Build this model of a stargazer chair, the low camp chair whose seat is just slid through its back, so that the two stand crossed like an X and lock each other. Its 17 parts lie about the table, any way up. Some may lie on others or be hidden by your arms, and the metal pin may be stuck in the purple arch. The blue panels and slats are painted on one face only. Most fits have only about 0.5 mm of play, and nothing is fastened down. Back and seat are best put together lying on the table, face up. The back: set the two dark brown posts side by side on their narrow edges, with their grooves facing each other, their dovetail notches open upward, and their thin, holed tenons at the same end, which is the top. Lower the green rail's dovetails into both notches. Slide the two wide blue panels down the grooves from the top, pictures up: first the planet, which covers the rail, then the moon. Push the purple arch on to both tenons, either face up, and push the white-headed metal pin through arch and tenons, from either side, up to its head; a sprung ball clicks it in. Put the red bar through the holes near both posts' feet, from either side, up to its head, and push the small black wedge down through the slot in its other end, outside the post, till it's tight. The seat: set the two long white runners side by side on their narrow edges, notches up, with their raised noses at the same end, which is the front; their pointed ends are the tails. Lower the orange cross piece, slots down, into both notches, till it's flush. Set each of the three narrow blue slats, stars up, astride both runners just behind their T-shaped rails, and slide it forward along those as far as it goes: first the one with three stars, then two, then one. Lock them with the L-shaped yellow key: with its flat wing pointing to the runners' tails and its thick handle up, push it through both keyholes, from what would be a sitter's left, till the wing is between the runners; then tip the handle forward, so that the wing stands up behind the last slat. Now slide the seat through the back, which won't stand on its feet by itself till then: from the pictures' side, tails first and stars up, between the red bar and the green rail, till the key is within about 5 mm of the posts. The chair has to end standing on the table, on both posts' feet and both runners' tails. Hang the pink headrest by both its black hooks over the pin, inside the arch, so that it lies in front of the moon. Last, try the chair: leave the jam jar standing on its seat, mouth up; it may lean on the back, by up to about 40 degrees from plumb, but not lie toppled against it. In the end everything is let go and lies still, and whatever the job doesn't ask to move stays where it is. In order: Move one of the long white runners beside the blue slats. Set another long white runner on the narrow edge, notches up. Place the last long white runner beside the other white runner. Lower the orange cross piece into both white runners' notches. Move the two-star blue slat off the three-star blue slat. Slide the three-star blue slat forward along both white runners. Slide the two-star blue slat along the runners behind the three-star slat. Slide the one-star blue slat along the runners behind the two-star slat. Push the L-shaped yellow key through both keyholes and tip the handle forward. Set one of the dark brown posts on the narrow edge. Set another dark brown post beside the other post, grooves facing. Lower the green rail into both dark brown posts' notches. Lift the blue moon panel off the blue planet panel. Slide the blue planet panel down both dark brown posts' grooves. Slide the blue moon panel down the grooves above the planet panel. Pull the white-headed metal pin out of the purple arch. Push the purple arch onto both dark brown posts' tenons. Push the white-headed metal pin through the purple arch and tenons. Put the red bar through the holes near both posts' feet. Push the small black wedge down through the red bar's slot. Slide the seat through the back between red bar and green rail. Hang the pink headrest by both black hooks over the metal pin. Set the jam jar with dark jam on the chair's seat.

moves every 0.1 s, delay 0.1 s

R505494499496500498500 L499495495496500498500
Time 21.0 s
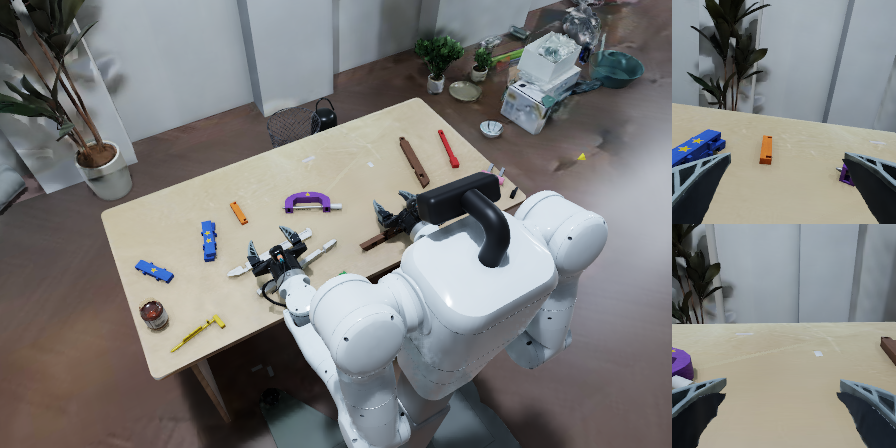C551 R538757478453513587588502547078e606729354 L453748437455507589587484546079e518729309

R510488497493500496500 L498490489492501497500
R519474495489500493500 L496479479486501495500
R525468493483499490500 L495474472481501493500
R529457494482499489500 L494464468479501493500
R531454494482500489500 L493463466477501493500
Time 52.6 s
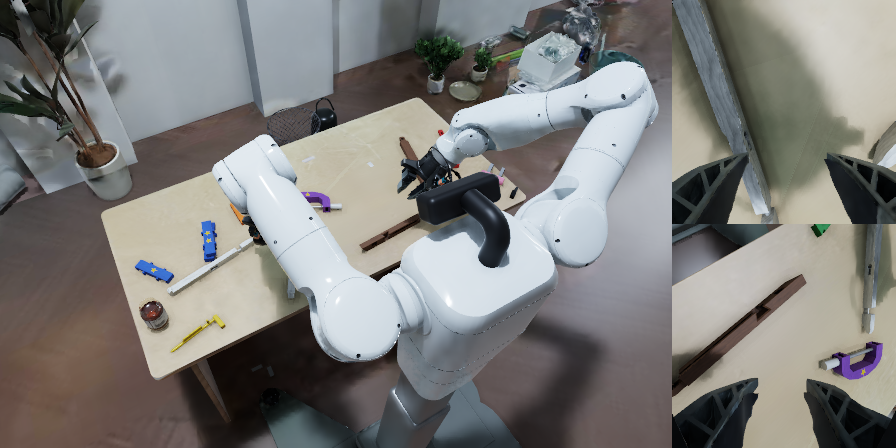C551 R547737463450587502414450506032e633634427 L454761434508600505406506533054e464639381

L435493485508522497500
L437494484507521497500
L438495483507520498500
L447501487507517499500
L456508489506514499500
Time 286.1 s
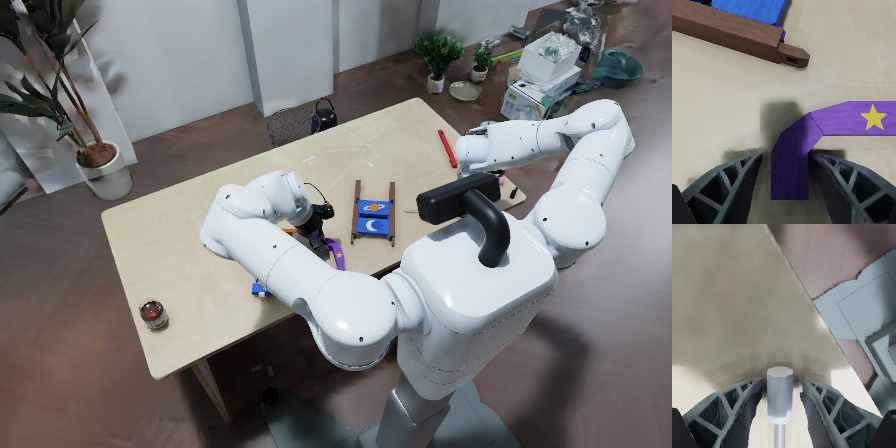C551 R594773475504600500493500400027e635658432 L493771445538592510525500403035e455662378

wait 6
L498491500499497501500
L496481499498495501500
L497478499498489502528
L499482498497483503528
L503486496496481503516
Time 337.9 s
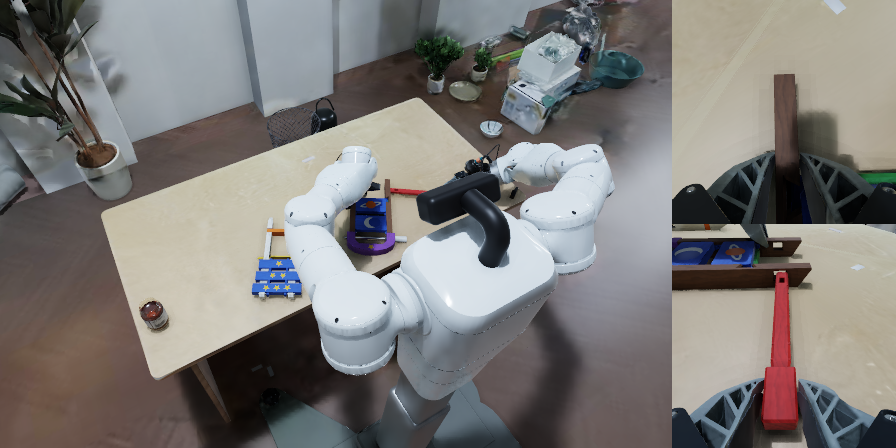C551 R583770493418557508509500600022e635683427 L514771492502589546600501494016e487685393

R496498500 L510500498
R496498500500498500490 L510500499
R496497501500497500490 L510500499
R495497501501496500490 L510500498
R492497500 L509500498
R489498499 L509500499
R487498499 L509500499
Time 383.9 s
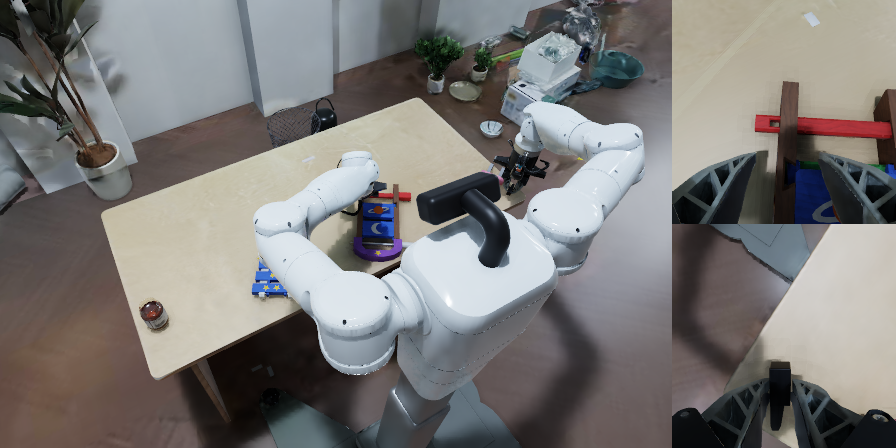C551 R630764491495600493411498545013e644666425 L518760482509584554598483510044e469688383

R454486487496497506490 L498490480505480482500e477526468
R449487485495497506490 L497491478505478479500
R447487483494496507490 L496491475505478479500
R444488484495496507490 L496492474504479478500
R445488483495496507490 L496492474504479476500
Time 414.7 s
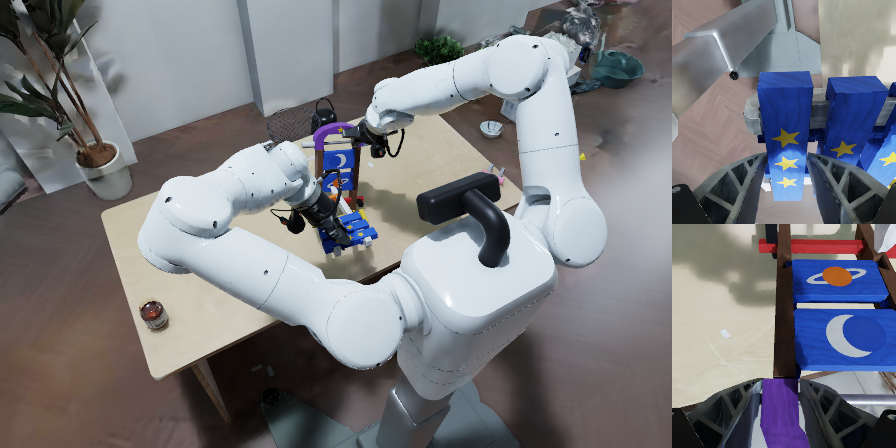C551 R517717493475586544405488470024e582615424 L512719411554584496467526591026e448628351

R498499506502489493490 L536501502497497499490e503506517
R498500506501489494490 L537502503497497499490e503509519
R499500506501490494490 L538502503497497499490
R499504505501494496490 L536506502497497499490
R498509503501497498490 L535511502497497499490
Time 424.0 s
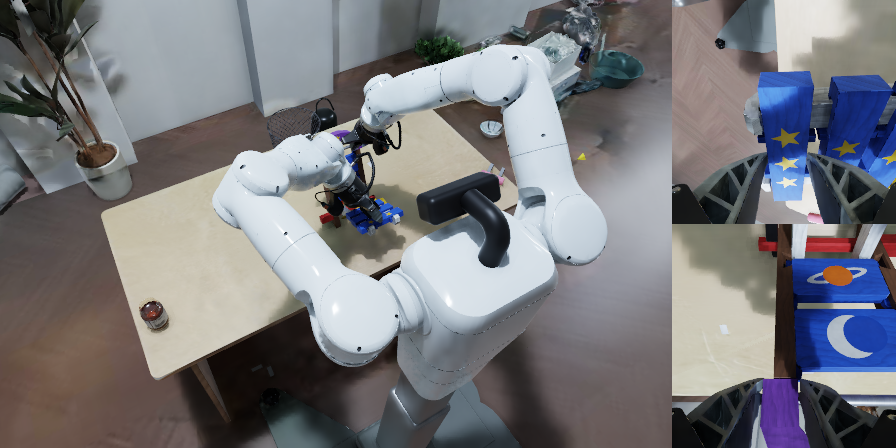C551 R516723496479590537413500451024e578621427 L529740443558581494456537582026e464648384

L497503504
L497503504
L496503505
L496503504
L497503504
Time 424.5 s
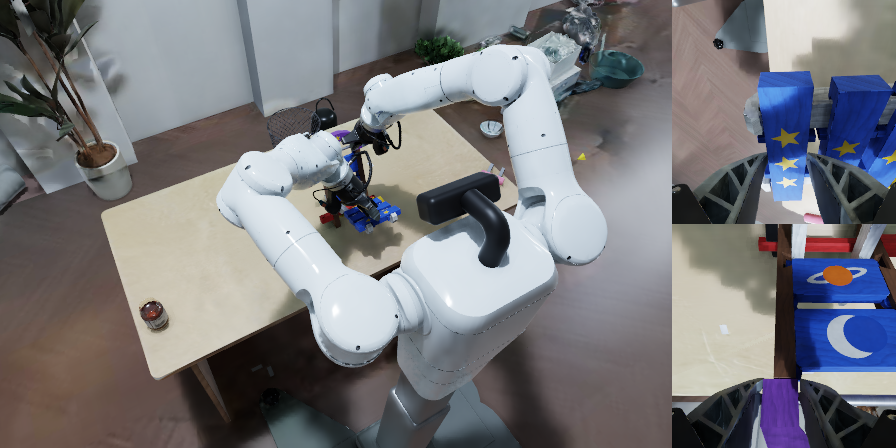C551 R516723496479590537413500451024e578621427 L528742446558581495456537582026e465650386

L497503505
L497503504
L496503504
L496503505
L496503504
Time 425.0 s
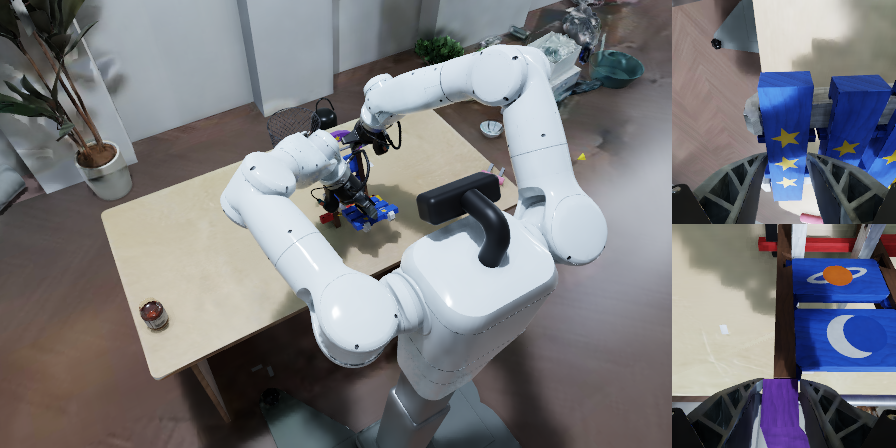C551 R516723496479590537413500451024e578621427 L526743448558581494456537582026e466651387

L497503504
L496503505
L497503504e500508501
L497503504e500508501
L497502505
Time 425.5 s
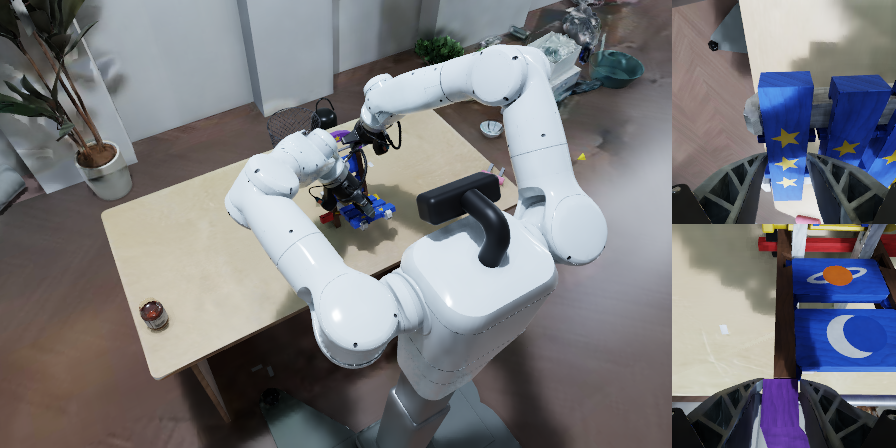C551 R516723496479590537413500451024e578621427 L525744451558581494456537582026e467654388

L496502504
L497502503
L497503503
L498503503
L498502503
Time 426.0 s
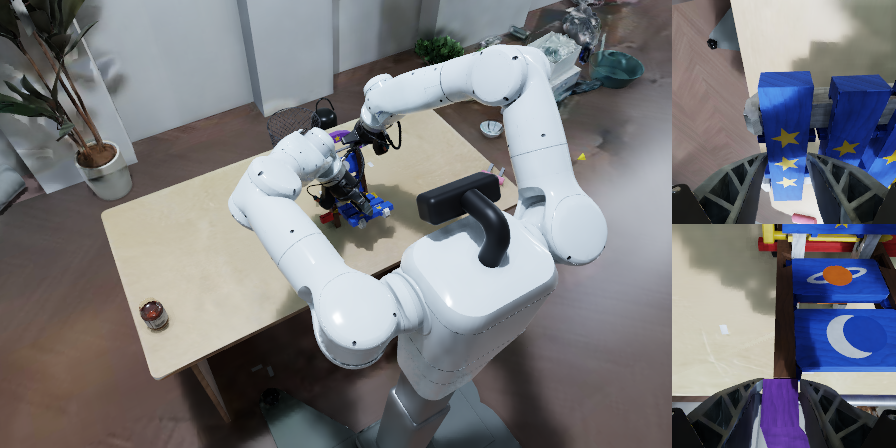C551 R516723496479590537413500451024e578621427 L524745453558581495456537582026e468656389

L498501501
hold
hold
hold
L498501500
L498501500
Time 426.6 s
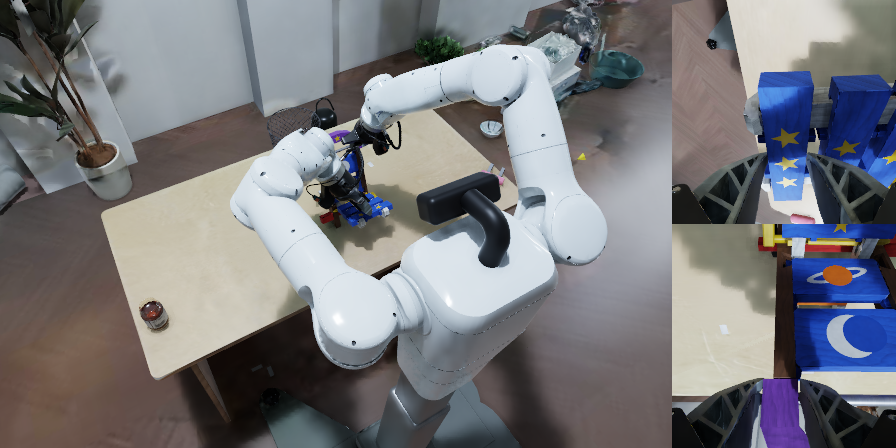C551 R516723496479590537413500451024e578621427 L523745453558581494456537582026e469656389

L498502501501501500490
L497502501
hold
hold
hold
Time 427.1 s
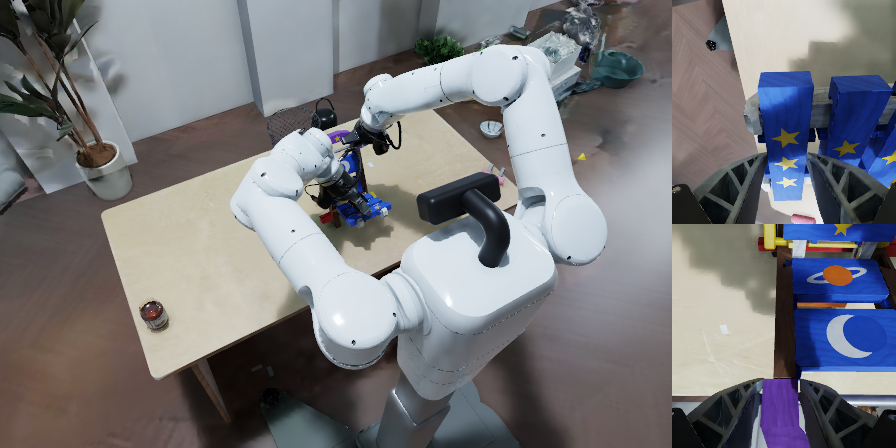C551 R516723496479590537413500451024e577621428 L523746454558581495457536582026e469657389

hold
R499502502 L499501501
R498503504498500499490 L499501501500501501490
R498503504 L499501501
R497503504498500499490 L500501502
R496503505497500498490 L499501501
R496503504 L499501501
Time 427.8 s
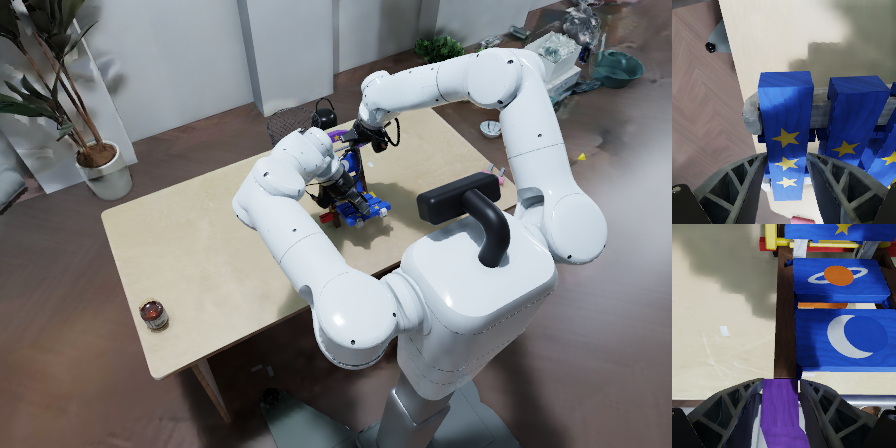C551 R515724498481592533413500451024e576623429 L522746454557582494457536583026e470657390

R497503504498500499490 L500501501
R497503504497500499490 L500501501
R497503504
R496503504498500499490 L500501501
R496504504497500498490 L500502501
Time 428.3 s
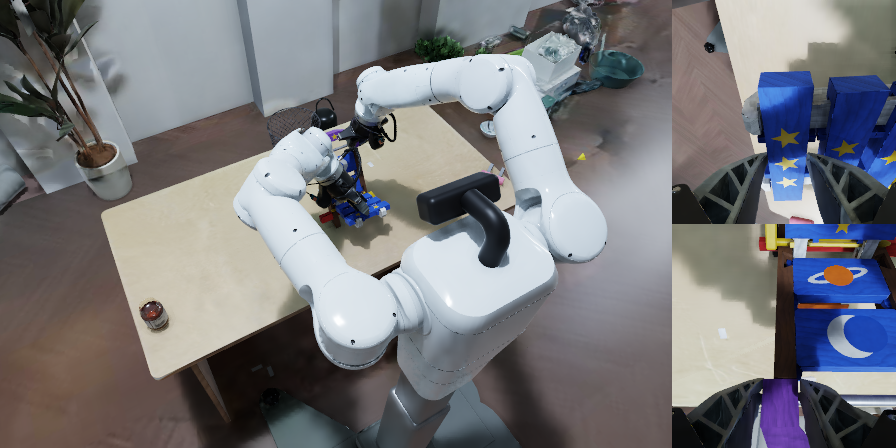C551 R514725500483594530413500451024e573627430 L522747455557582494457536583026e470657390

R497503504
R497503504498500499490 L500501500
R496504505497500499490 L500501501
R497504504
R498502502
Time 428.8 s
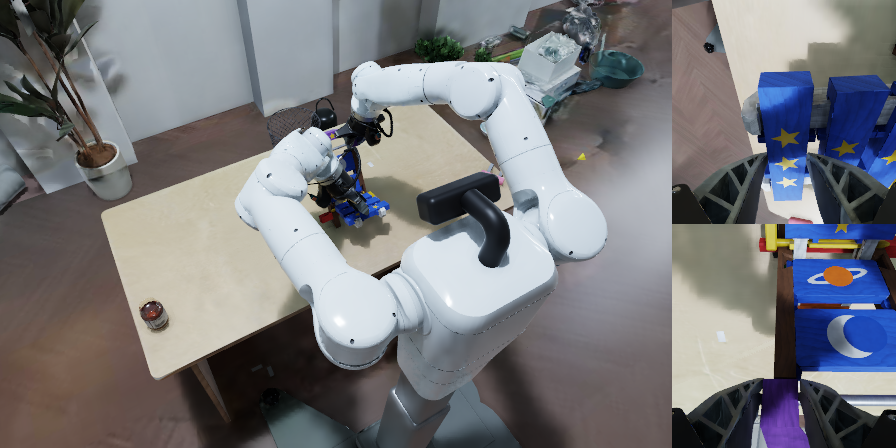C551 R513727502485595526413499451024e571631431 L522747455557582494457536583026e471658390

hold
hold
hold
L500500500500500500514
L500500500500500500505
hold
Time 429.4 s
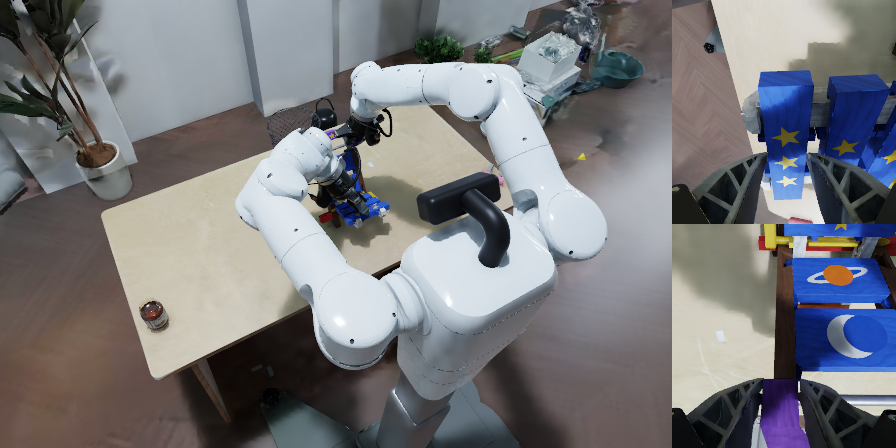C551 R512727502485595526413499451024e571632431 L522747455557582494457536583034e471658390

hold
hold
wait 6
L498496500
R499501500 L497492500
R499501501499500499490 L497491500
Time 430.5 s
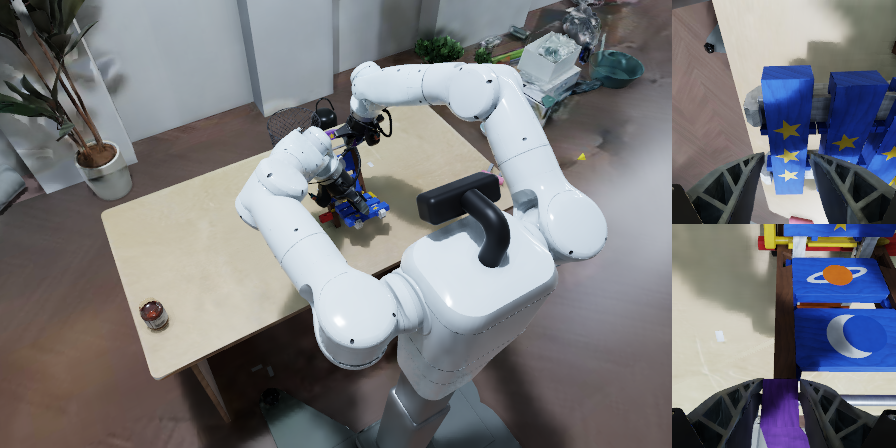C551 R512727502485595526413499451024e570632432 L521746455557582494457536583031e471657390

L497493500
L498493499
R500501500 L497493499
L498493500
R499502501499500499490 L499496500
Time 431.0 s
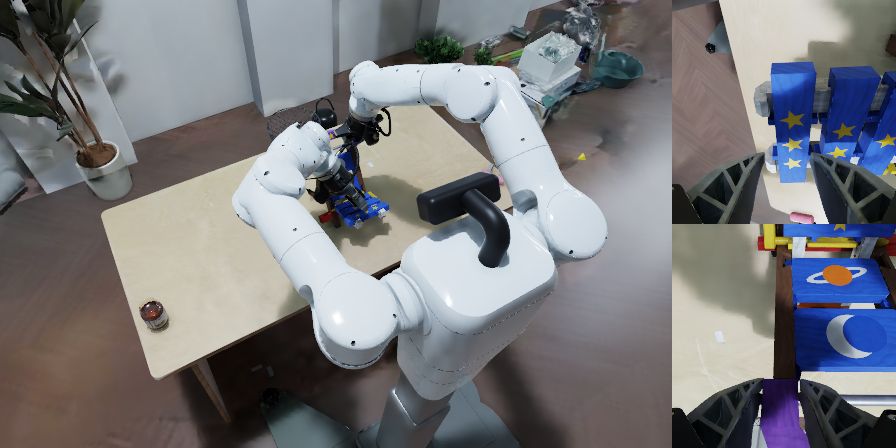C551 R512727502485596525413499451024e570633432 L520743455557582494457536583031e470655390

R499502501
hold
hold
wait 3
R500501500499500500514
R500501500499500500505
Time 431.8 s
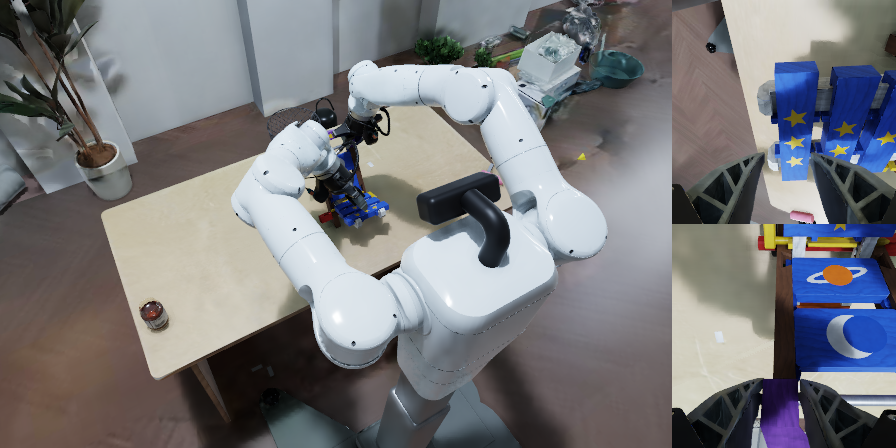C551 R512728503486596523413499451028e569634432 L520742455557582494457536583031e470655389

hold
R500498501
R500498501
R500498501
hold
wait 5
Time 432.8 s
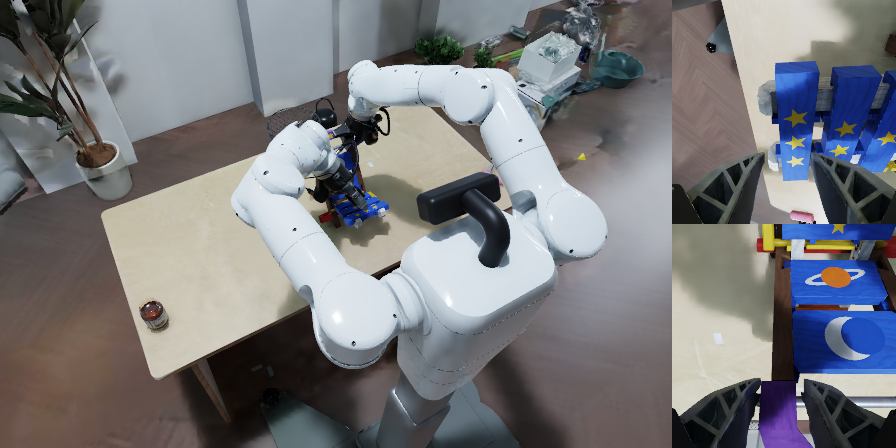C551 R512727502486596523413499451029e572632432 L520742455557582494457536583031e470655389

R507492498500499500500
R513484496
R529484497501497501531
R541489497502495502531
R555503498502495502518
R560514499501494502500
